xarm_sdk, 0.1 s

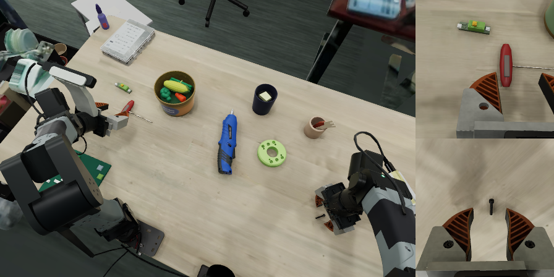R 261 -236 34, 0 2 -100, -73 -68 -1, 46. L 285 458 72, 73 -1 -68, -1 -100 1, 60. Camera 4 10 796, 40 17 -90, 41 -91 1
right.set_servo_cartesian([261.2, -236.2, 34.2, -179.4, 0.8, -47.3])
right.set_gripper_position(361)
left.set_servo_cartesian([284.8, 457.6, 72.1, 178.8, -47.3, 0.5])
left.set_gripper_position(469)

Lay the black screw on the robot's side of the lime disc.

right.set_servo_cartesian([253.4, -238.1, 20.3, -180.8, 1.4, -47.8])
right.set_gripper_position(354)
left.set_servo_cartesian([285.0, 457.9, 72.3, 178.9, -47.3, 0.5])
left.set_gripper_position(464)
